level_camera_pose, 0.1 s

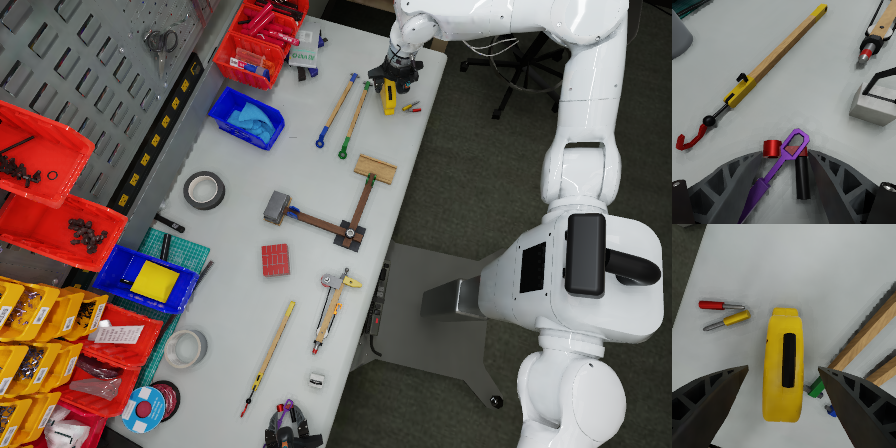R 160 899 657, -4 99 12, -98 -2 -20, 60. L -118 951 -208, -22 78 59, 97 11 22, 40. Camera 966, 0 96 27, 100 0 0
R540725414496599512402498480060 L470738198478578559597511522040

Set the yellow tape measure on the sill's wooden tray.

R540725414496599512402498480019 L470738198478578559597511522028
